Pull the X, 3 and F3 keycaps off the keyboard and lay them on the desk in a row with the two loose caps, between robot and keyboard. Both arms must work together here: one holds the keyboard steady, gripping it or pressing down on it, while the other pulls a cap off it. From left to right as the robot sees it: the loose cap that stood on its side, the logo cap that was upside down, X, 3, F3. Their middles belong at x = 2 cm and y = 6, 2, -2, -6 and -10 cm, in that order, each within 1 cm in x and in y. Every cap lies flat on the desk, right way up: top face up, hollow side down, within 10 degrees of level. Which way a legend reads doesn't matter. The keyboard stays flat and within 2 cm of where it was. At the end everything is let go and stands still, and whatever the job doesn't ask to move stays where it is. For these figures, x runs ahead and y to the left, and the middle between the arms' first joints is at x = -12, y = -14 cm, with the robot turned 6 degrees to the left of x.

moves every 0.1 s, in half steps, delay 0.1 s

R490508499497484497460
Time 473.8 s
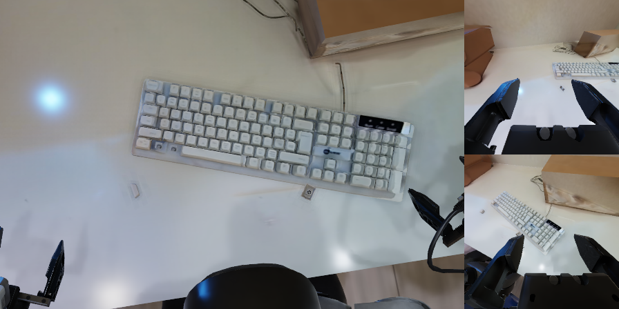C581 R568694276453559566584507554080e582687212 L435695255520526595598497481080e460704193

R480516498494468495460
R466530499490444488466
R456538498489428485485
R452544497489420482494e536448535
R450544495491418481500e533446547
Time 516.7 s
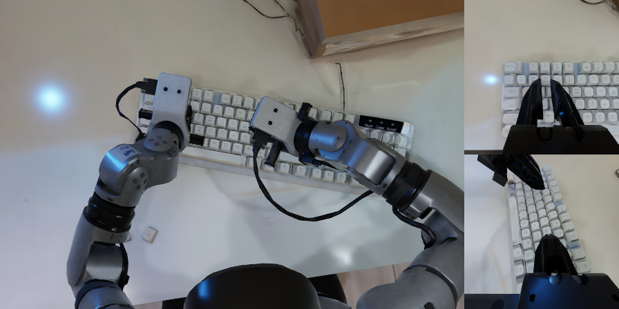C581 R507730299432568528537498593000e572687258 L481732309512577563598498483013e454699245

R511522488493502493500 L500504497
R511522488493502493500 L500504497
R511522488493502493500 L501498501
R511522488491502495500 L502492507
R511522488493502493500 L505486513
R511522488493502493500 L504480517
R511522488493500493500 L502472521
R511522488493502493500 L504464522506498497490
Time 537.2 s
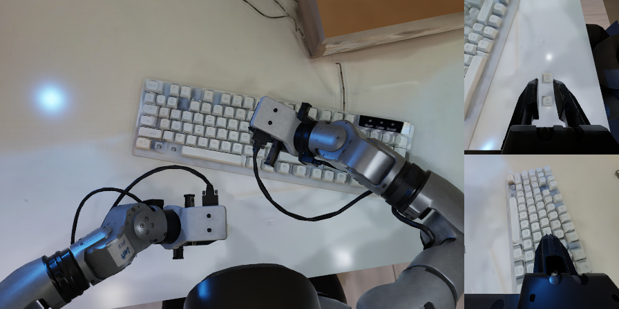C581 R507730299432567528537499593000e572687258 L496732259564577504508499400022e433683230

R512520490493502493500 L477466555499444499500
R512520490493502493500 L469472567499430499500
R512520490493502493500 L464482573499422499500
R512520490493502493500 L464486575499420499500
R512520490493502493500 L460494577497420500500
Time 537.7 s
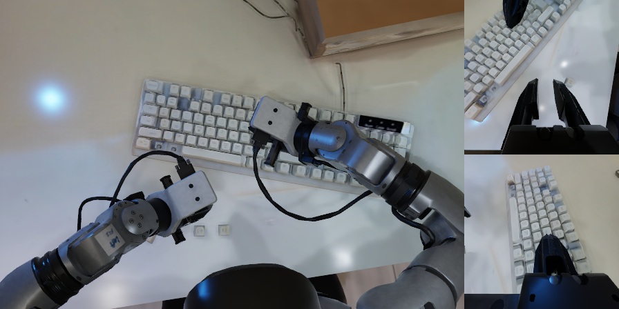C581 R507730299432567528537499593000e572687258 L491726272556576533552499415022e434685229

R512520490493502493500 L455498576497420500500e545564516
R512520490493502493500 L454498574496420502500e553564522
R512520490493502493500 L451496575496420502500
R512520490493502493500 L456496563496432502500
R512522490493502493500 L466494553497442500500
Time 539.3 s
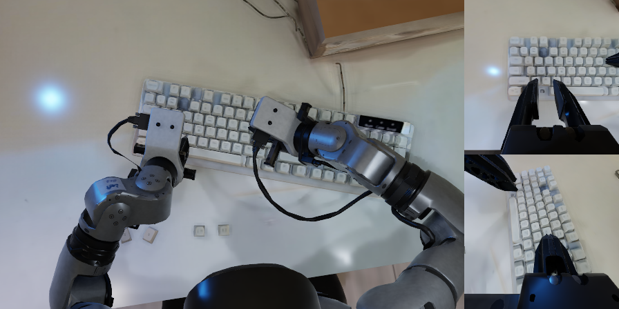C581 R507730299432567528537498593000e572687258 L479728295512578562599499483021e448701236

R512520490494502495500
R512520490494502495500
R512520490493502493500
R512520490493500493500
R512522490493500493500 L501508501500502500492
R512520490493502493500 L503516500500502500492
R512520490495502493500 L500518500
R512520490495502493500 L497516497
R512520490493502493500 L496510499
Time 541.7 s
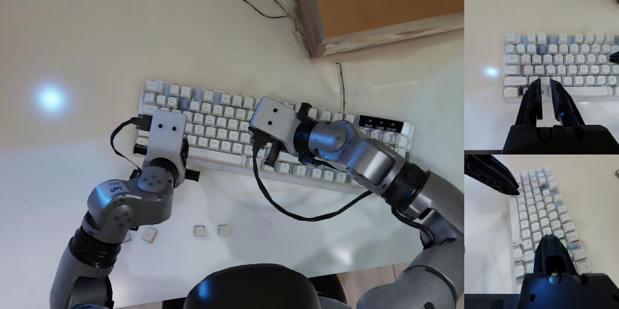C581 R507730299432567528537498593000e572687258 L480731295513577562598498482014e448701234

R512520490493502493500 L501514499
R512520490493502493500 L500516497
R511520488493500493500 L500514497
R512520490493500493500 L500510497
R512520490493502493500 L498508496
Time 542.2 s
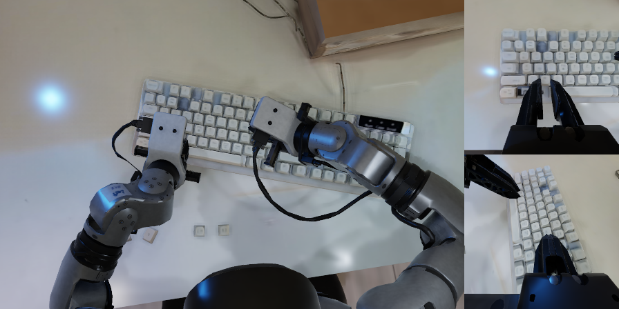C581 R507730299432567528537498593000e572687258 L480733295513577563598498482013e448701233

R512520490494502495500 L498508496
R512520490494502495500 L498508496
R512520490493502493500 L498508496
R512520490493502493500 L498508496
R512520490493500493500 L500508494
R512520490493500493500 L500508494
R512520490493502493500 L498508496
R512520490493502493500 L500508494
R512520490493502493500 L500508494
R512520490493502493500 L498508496
R512520490493502493500 L500508494
R512520490493502493500 L500508494496500502493
R512520490493500493500 L498508496497498503493
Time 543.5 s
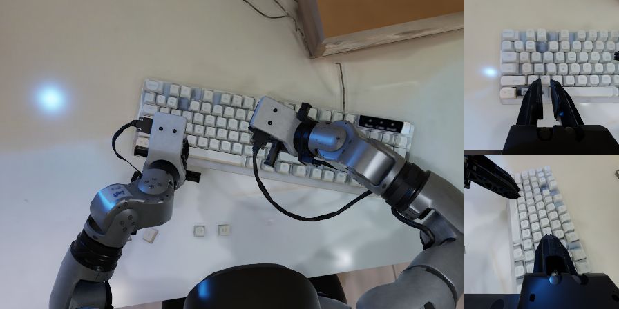C581 R507730299432567528537498593000e572687258 L480733295513576563598498482012e448702233

R512520490493500493500 L501508496496500502494
R512520490493502493500 L503506494497500500494
R512520490494502495500 L503506494497502500494
R512520490494502495500 L503506494
R512520490493502493500 L503506494
R512522490493502493500 L500506494
R512522490493500493500 L501498499
R512520490493500493500 L500492503
R512520490493500493500 L500486503
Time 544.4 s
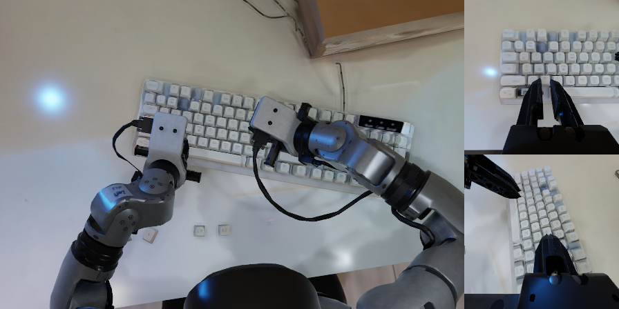C581 R507730299432567528537499593000e572687258 L480733295513577563598498482012e448702233

R512520490495502493500 L499478504
R512520490495502493500 L500472506
R512520490493502493500 L502466507
R512520490493502493500 L505466507
R512520490493502493500 L506468505
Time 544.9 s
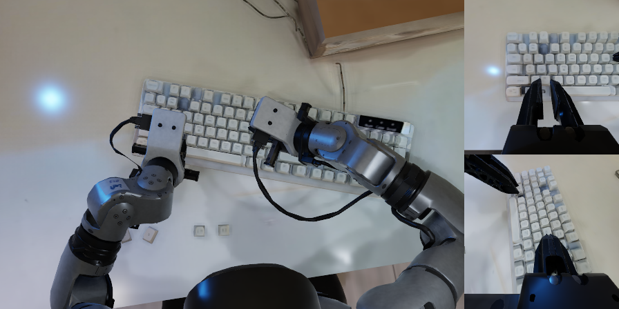C581 R507730299432567528537498593000e572687258 L479730295511579561598500483012e448701235

R512520490493502493500 L506474505
R512520490493502493500 L506482505
R512520490493502493500 L505484507
R512520490493500493500 L505486507
R512520490493500493500 L505486507
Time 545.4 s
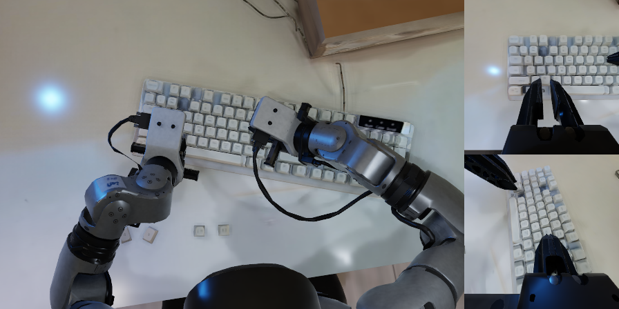C581 R507730299432567528537498593000e572687258 L479728295511579561598499482012e448700236

R512520490493502493500 L505486507
R512520490493502493500 L505488507
R512520490493502493500 L503492503
R512520490493502493500
R512520490493502493500
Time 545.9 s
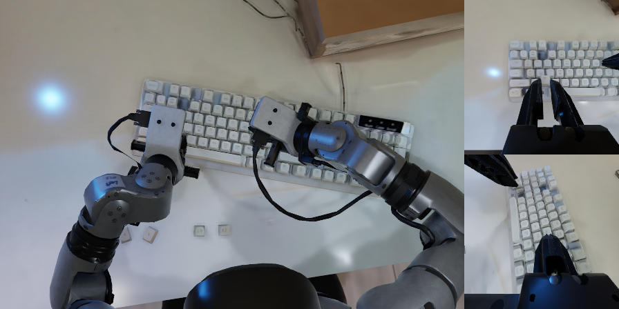C581 R507730299432567528537498593000e572687258 L480726296512577562598499482012e448700237

R512520490493500493500
R512520490493502493500
R512520490493502493500
R509502490493502493500 L499496486500512500490
R508486491493502493500 L500490473500526500490
R512470492494500495500 L498486452499548501490
R514454499 L500484438500564500490
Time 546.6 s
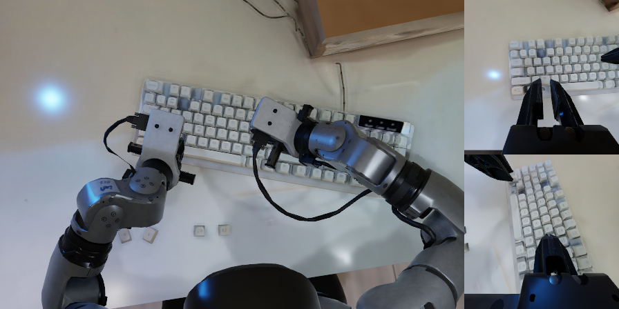C581 R509730298435571526538500593000e573686258 L480725293519577561596498472012e445697234

R529432504 L495488428501570501490e428432448
R543416506505498507500 L497490429501572501490e436422442
R544422505505498507500 L502494432504574498490
R534436501503498508500 L507496433504576498490
R513456501503498508500 L503502435506576500490
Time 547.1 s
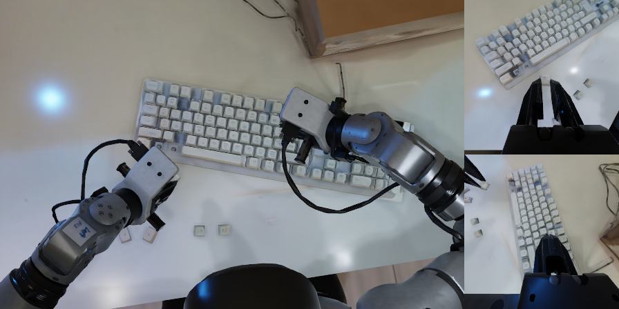C581 R519720298438574526539500592000e579678257 L478723277545578544573496431012e432684224

R500472503505498507500 L501506433506578500490
R490480505505496507500 L495524434506574500490
R493484505503498506500 L493538437504572501490
R495486506 L490542448503556503490
R496486507 L488540460502542504490
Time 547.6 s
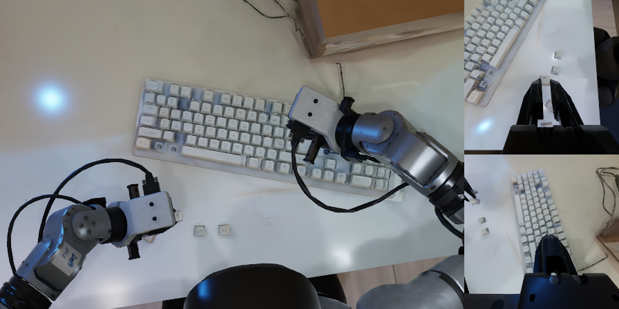C581 R521716297436573525538501592000e581675255 L479726261565575512520498402012e429675217

R496488507 L490526475500524503490
R496492504 L491516486499510504490
R497496503 L491510495
L493508496
L491508498
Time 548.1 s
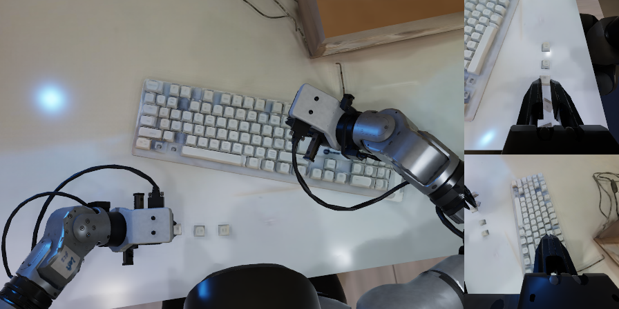C581 R521715298435571526538501592000e582675255 L479730257566575503506499400012e429677217

L491506498
L493512499
L496518496
L497522497
L499520499
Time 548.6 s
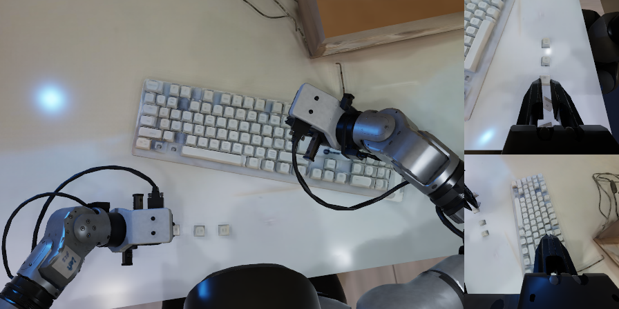C581 R521715298435571526538501592000e581675255 L478732257565576503506498400012e429678217

L499516499
L500512500
L500508500e504512496
L500504500
L497500503
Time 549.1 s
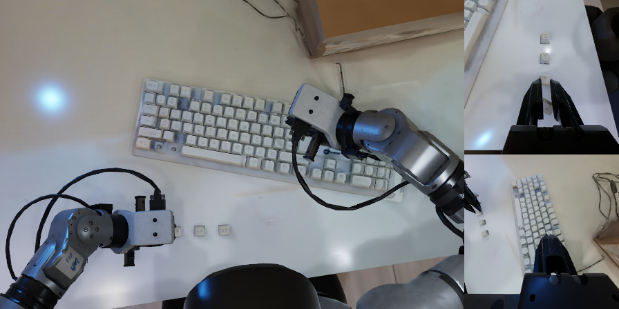C581 R521715298435571526538501592000e581675255 L478735257565576502506498400012e430680217

L494500503
L497500503
hold
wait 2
L500498500500500500514
L500496500500500500512
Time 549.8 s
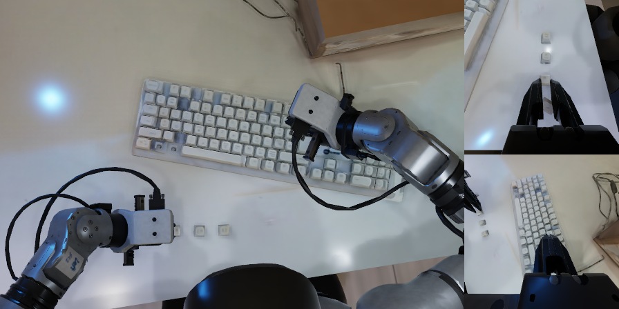C581 R521715298435571526538501592000e581675255 L478735257565576503506499400013e430680217

L500480500500500500508
L500464500
L490448499
L486442498
L482442499
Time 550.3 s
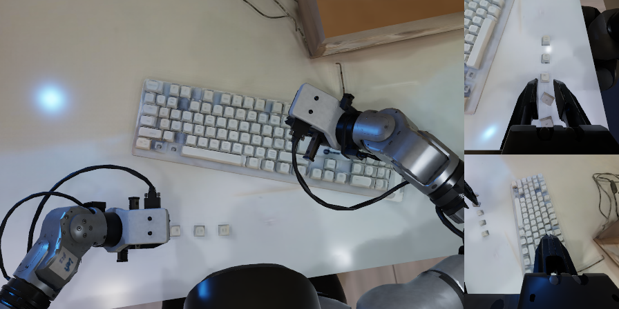C581 R521715298435571526538501592000e581675255 L475729257563578503506499400022e429676216

L482442502503502494500
L492460503503502494500
L500478506503500494500
L503490506
L500494503
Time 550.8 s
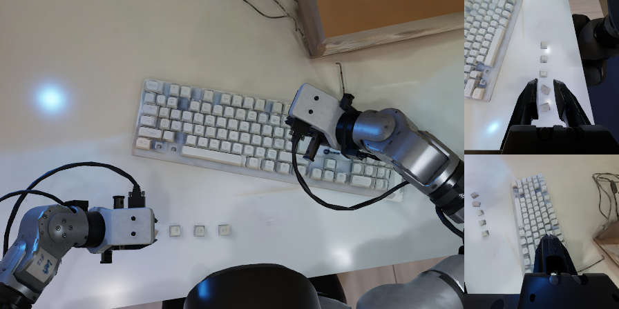C581 R521715298435571526538501592000e581675255 L472722257564577503505499400022e428668215

L500496503
hold
hold
hold
hold
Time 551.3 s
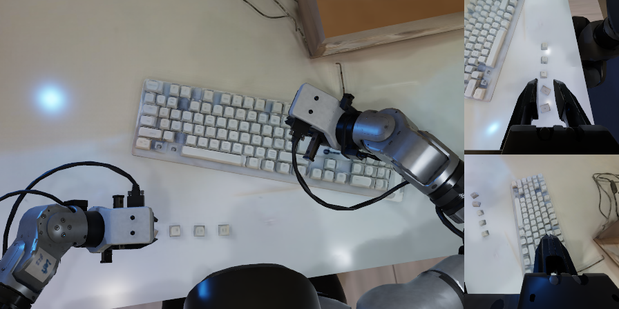C581 R521715298435571526538501592000e581675255 L472721257565576503506499400022e428668215

hold
hold
hold
hold
hold
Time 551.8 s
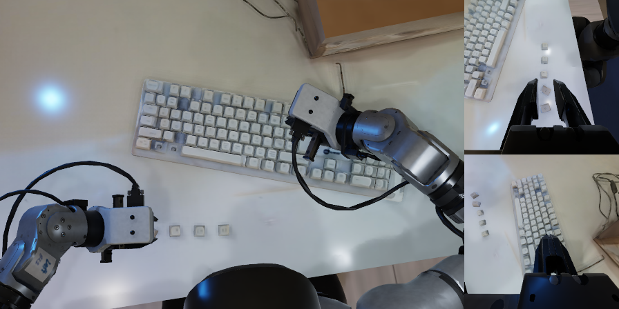C581 R521715298435571526538501592000e581675255 L472721257565576503506499400022e428668215

hold
hold
hold
hold
hold
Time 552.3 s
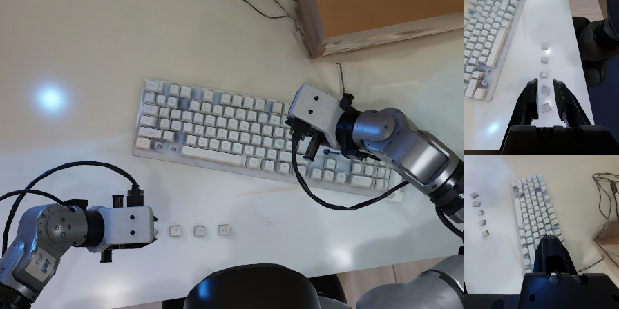C581 R521715298435571526538501592000e581675255 L472721257565576503506499400022e428668215

done
